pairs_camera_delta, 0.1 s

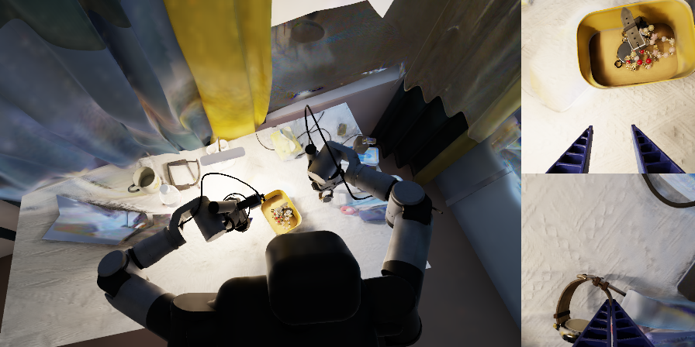R 265 56 1317, 20 28 94, 90 -43 -6, 4. L -42 141 1238, 44 4 90, 43 87 -25, 40. Camera 1308, -1 -36 -93

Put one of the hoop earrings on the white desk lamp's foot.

R: grip=-4 | L: position x=+16 y=-8 z=+7 rotation rx=-1.4 ry=-0.7 rz=+8.8 grip=-5
